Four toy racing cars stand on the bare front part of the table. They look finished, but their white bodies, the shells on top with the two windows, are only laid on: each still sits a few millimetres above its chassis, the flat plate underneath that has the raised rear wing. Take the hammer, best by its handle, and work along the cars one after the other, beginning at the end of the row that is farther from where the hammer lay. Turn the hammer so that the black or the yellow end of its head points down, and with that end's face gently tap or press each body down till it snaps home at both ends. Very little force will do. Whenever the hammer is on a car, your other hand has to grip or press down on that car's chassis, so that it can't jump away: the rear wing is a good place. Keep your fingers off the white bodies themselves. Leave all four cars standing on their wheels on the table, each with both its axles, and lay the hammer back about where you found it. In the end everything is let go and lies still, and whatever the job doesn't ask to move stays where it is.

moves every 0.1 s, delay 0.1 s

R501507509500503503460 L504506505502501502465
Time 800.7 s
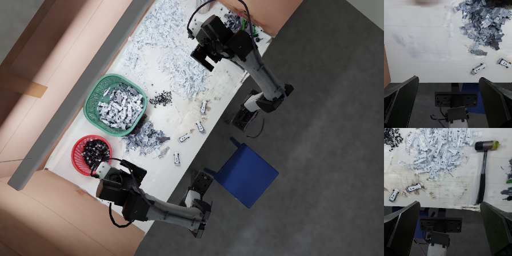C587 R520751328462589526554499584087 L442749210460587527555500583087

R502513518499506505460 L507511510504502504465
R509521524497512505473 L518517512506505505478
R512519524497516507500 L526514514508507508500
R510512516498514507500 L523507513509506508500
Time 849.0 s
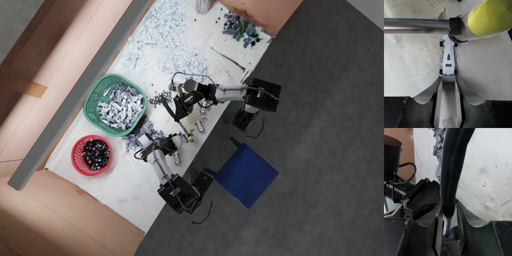C587 R484802271421545457524586546020 L490818244564566539552499415019

R507489518503508505490
R507492517503507505490
R507490519504508505490
R505490519504508505490
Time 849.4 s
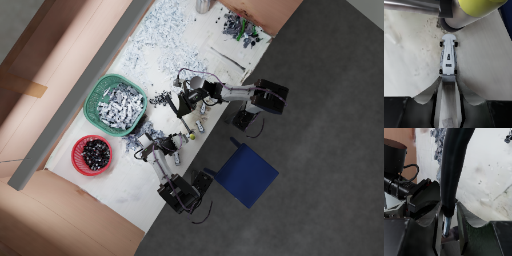C587 R487800275418543463524586545020 L490818244564566539552499415019

R504491516504507505490
R503493515504506504490
R500493512503505504490
R496491510503504504490
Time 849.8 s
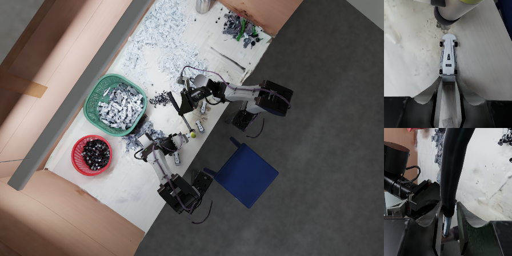C587 R489799277416541465523586546020 L490818244564566539552499415019

R494490508503504504490
R494490508503504504490
R495490509503504504490
R495490509503504504490
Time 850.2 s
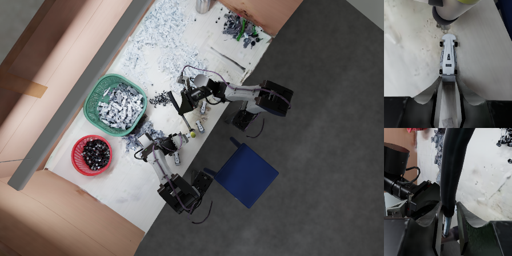C587 R489799277416541466523586546020 L490818244564566539552499415019

R495489509503504505490
R495489509502504504490
R495490509502504504490
R495490508503503505490
R495489508503503505490
R495490508503503505490
R495490508503503504490
R495489508502503504490
R495489508502503504490
R495489508502503504490
R495490508503503505490
R495490508503503505490
R495490507503503504490
R495490507502503504490
R495490508502503504490
R495490507502503504490
R495490507503503504490
R495490507503503504490
R495490507503503504490
R495490507502503504490
R495490507502503504490
R495490506502503504490
R496491506502502504490
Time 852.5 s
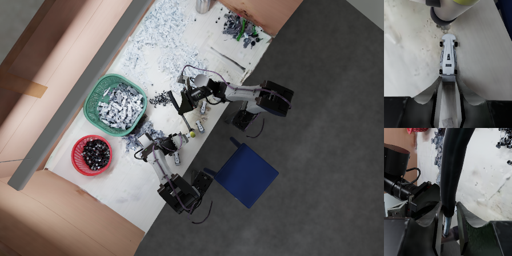C587 R488799277415541467523586546020 L490818244564566539552499415019

R496491506502502504490
R496492506502502504490
R496492506502502504490
R498491506500502502490 L500499500500500500532
R501491506499501500490 L500498500500500500532
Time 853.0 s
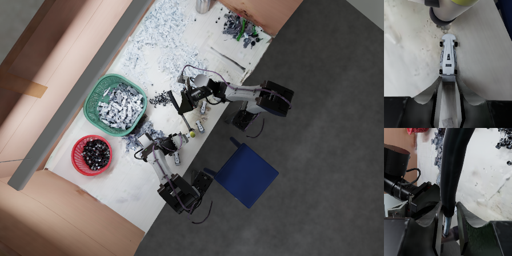C587 R488799278415541467523586546020 L490818244564566539552499415028

R502487507 L501484500498498498523
R503484507498501500490 L503469500496496497500
R501484504 L503469500496496497500
R501483506498501502490 L503468507500489498500
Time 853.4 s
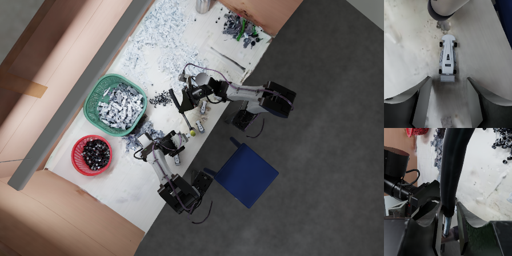C587 R489797280414541469525586545020 L490815244564566539555496416050

R501483508498502503490 L506471510503482498500
R504485510498503502490 L506474512504476499500
R505487510497504502490 L503476515505473501500
R508492509496504501490 L502477519506471502500
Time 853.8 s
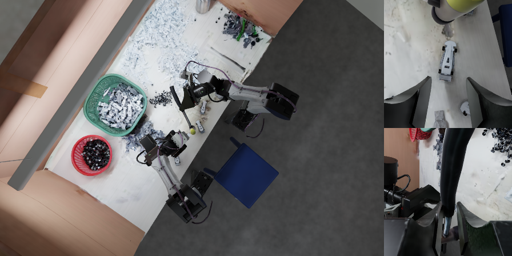C587 R490794282413540472525586545020 L492810244557567547567496426050

R509497509496504500490 L501477521506470502500
R509498510496505501490 L501479520507469502500
R509498510497505502490 L499479521507468503500
R508497511497504503490 L498479521508467503500
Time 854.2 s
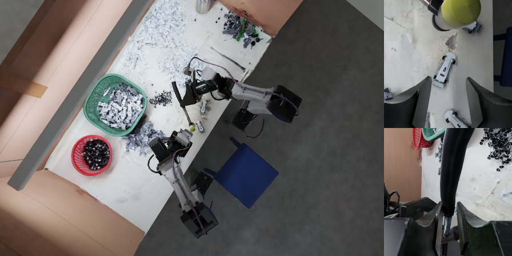C587 R491792286410538476525586543020 L496806246542567561584496445050

R506495512498504504490 L498478522509466503500
R505497512498504504490 L497478521510465503500
R505500510498503504490 L497477521510465503500
R505503509499502504490 L497476522511464502500
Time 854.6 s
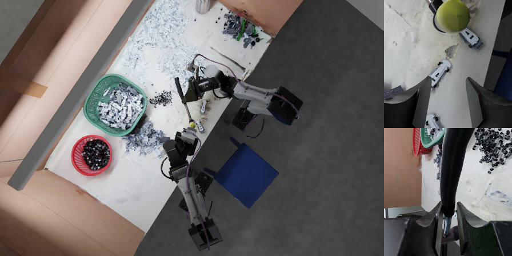C587 R493793291409536482526587542020 L502804248521568570596499472050

R505505509500501504490 L497476522512463502500
R504508507 L499473523514462501500
R503511506 L500468525516462501500
R502513504499499500490 L500470523516461500500
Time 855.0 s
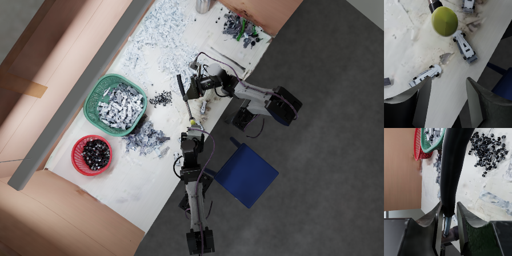C587 R494794294407534484525588541020 L507803251504568573600500495050

R502512503499499499490 L501473521515460500500
R500507501 L503477521514459500500
R499504500499500500490 L507478522514459500500
R499503500 L508479524515464499500
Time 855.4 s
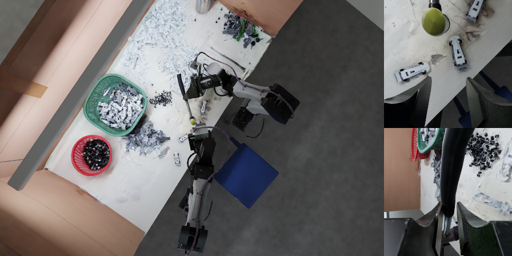C587 R494796295408535484526588540020 L514804253479566572597503526050

R499502500 L508483523515470499500
R499503501 L500483518513478499500
R499503501 L496489513510486500500
R500503501 L494492510509492501500
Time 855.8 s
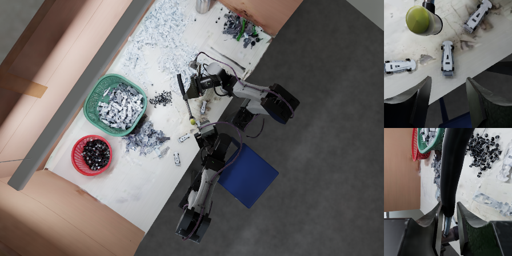C587 R494796295408535484526588540020 L518805256466564569590501543050

R500503501 L496497509507495502500
R500503501 L497500508506497502500
R499503501 L498500509507498502500
R499503501 L499497510508499501500
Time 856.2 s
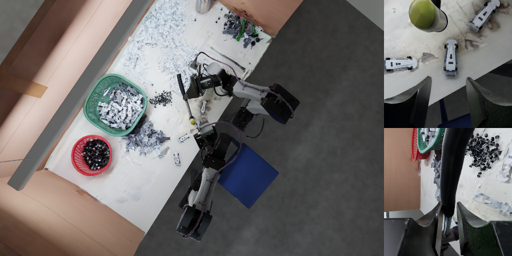C587 R494796295408535484526588540020 L517808255464564568589503545050

R500503500 L501494509506500500500
R500502500 L502493508505500500500
L503494506503501500500
R500502500 L503494506
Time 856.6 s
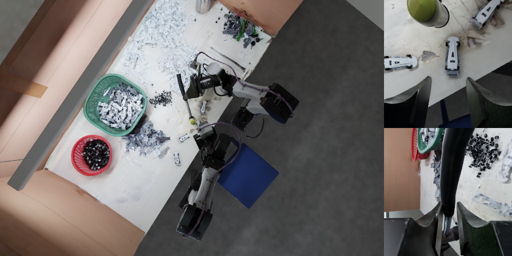C587 R494796295408535484526588540020 L517810254464564567589503545050

R500502500 L503494506503501500500
R500502500 L503493506503501500500
R501502499 L502493506503501500500
R501502499 L502493506503501500500
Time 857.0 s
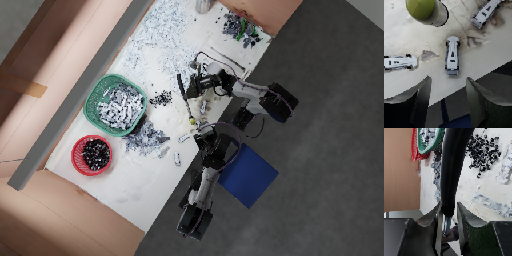C587 R494796295408535484526588540020 L517810254464565567589503545050

R501501499 L502493506503501500500
R501501499 L502493506503501500500
R501501499 L502493506503501500500
R501501499 L502493506503501500500
R501501499 L502493506503501500500
R501501499 L502493506503501500500
L502493506503501500500
L502493506503501500500
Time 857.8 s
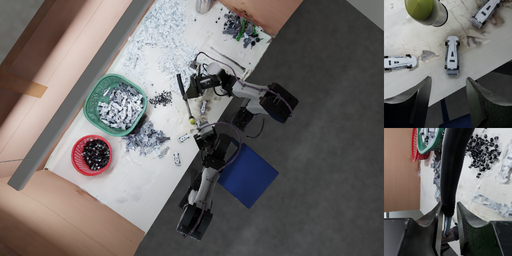C587 R494797295408535484526588540020 L517810254464565567589503545050

L502493506503501499500
L502493506503500499500
L502493506503500499500
L502493506503500500500
L502493506503500499500
L502493506503500499500
L502493506503500499500
L502493506503500500500
L502493506503500500500
L502493506503500499500
L502493506503500499500
L502493506503500499500
L502493506503500500500
L502496508504501499500
L502499509504501499500
L502504510505502499500
L501511509505503500500
L500515506503502500500
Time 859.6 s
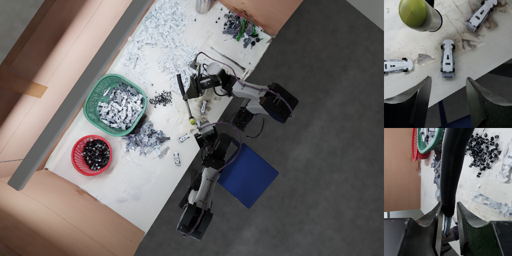C587 R494797295408535483526588540020 L518810256466563570590501543050

L500515504
L500509506
L499509504
L498510502
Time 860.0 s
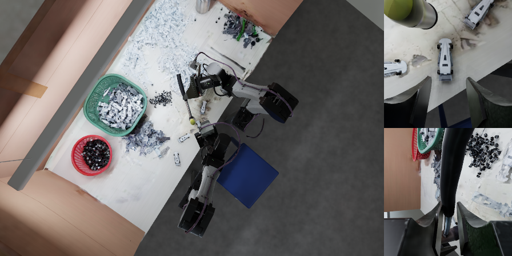C587 R494797295408535483526588540020 L519814257467562571591501542050

L498509501
L497508499500500500500
L497507497499500500500
L496507496
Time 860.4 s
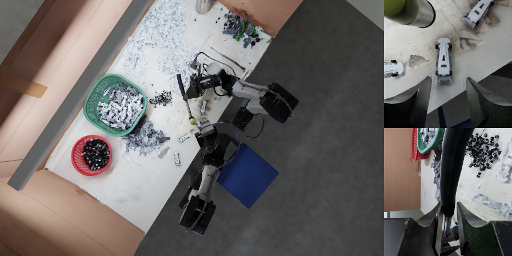C587 R494797295408535483526588540020 L519816257467562571591500541050

L496506496
L496506497
L496505498
L496505498
L496505498
L496505498
L496505498
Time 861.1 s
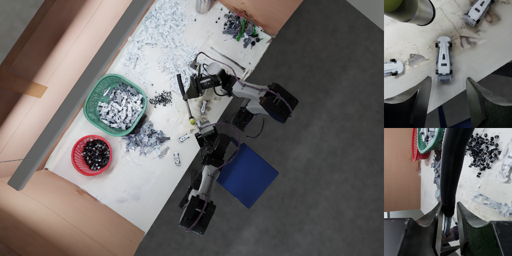C587 R494797295408535483526588540020 L519816257468563571591500541050

L497504498
L498501500
hold
hold
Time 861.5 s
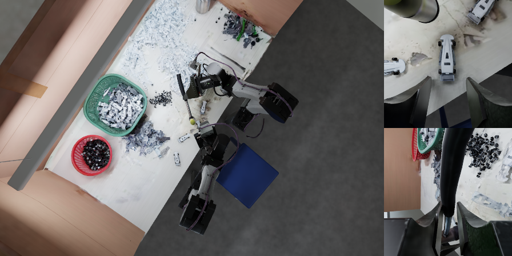C587 R494797295408535483526588540020 L518817256467563570591501542050

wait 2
L500500500500500500462
L500500499500500500462
L500500499500500500476
L500500499500500500494
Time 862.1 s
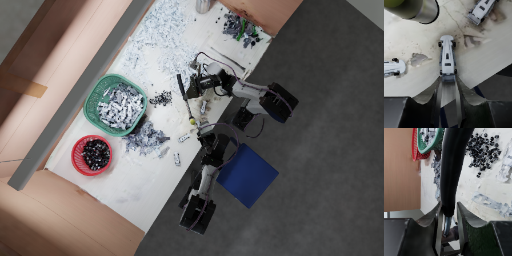C587 R494797295408535483526588540020 L518817256467563570591501542019

L500500499500500500494
L500500499500500500494
R506503495500499499490 L500500499500500500504
R513506491499499498490
R519507487
R522503485499498500490
R520500486
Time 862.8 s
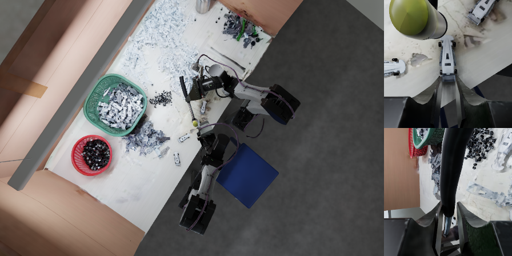C587 R498800292409537483528588538020 L518817256467563570591501542019

R519500487500499501490
R515500489
R511500492501499502490
R503504497501499500490
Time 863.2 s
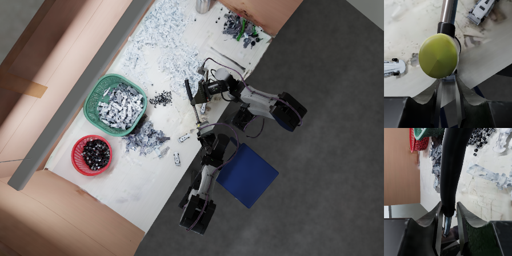C587 R503800289408535482527589538020 L518817256467563570591501542019

R497510500500498499490
R497515504501500495490
R498519508502502493490
R501515507505503494490
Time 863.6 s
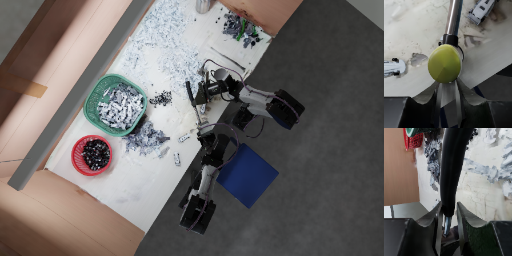C587 R504805288410540481532588534020 L518817256467563571591501542019

R503517506506503494490
R503512504505502496490
R502510503504502496490
R497496503502500501490
R491482502501498506490
R489477502501498507490
R495477502503500508490
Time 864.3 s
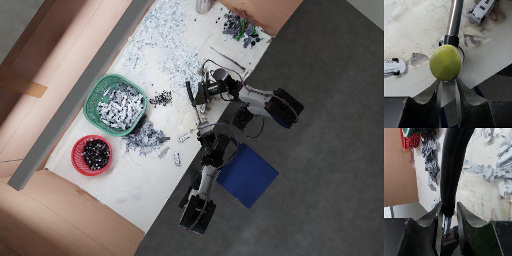C587 R504806288411541480533588533020 L518817256467563571591501542019

R501477504505502508490
R491473509507501509490
R484476512506500507490
R478481512505499504490
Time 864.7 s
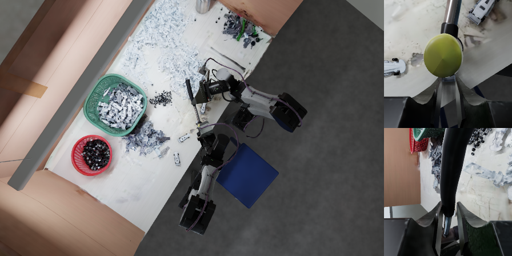C587 R504801289408537483529589535020 L518817256467563571591501542019

R475475514507498506490
R474473515509499507490
R477478513508499506490
R480483511508499505490
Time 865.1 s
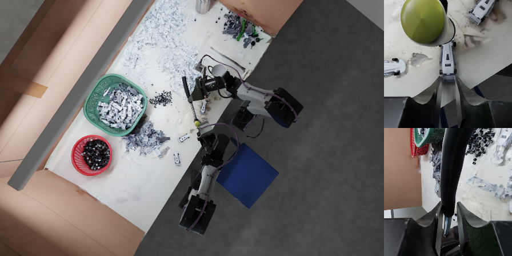C587 R499799293408536483529589536020 L518817256467563571591501542019

R482485510507500505490
R486487508506500504490
R489489505505500503490
R492491504504500503490
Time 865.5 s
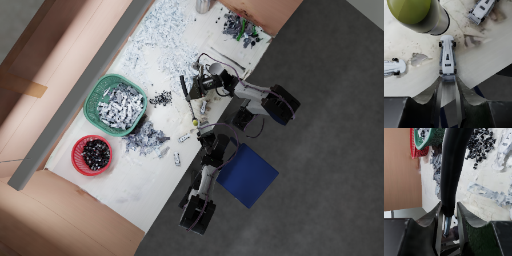C587 R497798294409537482529589536020 L518817256467563571591501542019

R493493503504500502490
R493493503504500502490
R493493503504500502490
R493493503504500502490
R493493503504500502490
R493493503504500502490
R493493504504500502490
R494493504503500502490
R496495503503500502490
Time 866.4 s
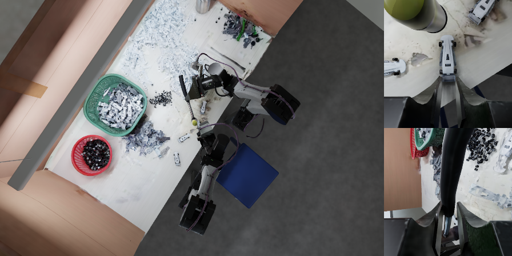C587 R496798294409537483528589537020 L518817256467563570591501542019

R498497502
R498498502
R498498501
R498497501
R498497502
R498497501
R498497501
R498497502
R498497502
R498497502
R498497501
R498497502
R498497501
R498497502
R498497501
R499497501
R499497501
R508494505499501498490 L500499501500500500532
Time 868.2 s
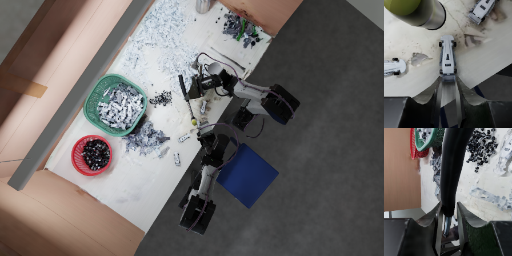C587 R496798294409537483528588538020 L517817256467563570591501542019

R517492509497501496490 L500498501500500500532
R526488518496505496490 L501489499497502501522
R531484524497508497490 L502479498495504501500
R525489513496505497490 L503478500496504501500
